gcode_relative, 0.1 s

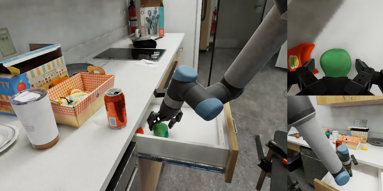R 606 -72 -124, 36 -2 -93, -56 -80 -20, 85. Camera 291 492 381, 51 -72 -47, -83 -55 -5

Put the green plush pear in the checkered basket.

G91 G1 X0.2 Y-0.2 Z-0.6 A0.0 B0.0 C0.0 S84.6
